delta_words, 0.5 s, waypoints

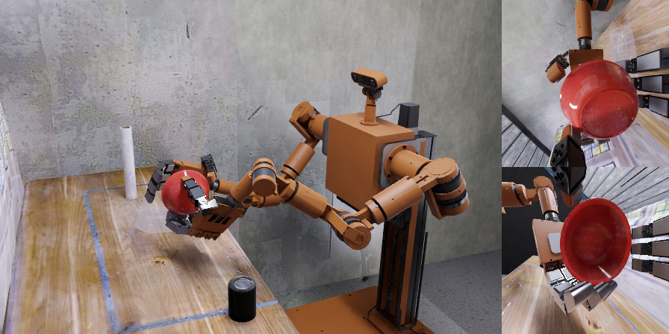R -179 650 1625, 49 3 -87, 77 -49 41, 114, tips -126 -30 148, -225 -161 110, -203 -194 107, -174 -219 95. L -205 662 1594, -37 -61 70, 2 75 66, 88, tips -128 38 144, -198 160 103, -162 181 113, -124 198 113. Base. Camera 899, 0 34 94, 100 0 0

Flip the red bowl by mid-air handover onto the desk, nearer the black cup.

R right 1 up 6 away 20 tipaway 0 close 1 L close 1i499501501m499501500r501499500 B500500500
